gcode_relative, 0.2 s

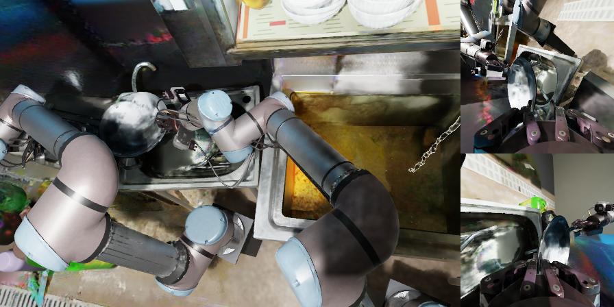R 217 554 157, -17 74 -65, -13 63 76, 6. L 102 786 178, 53 -50 -69, -52 45 -73, 45. Camera 0 1 1023, 23 33 -91, 41 -89 -22

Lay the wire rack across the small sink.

T1 G91 G1 X1.2 Y-9.6 Z2.5 A0.0 B-0.1 C-0.1 S0.4
T2 G91 G1 X1.8 Y9.3 Z-3.7 A1.2 B1.9 C2.3 S45.2
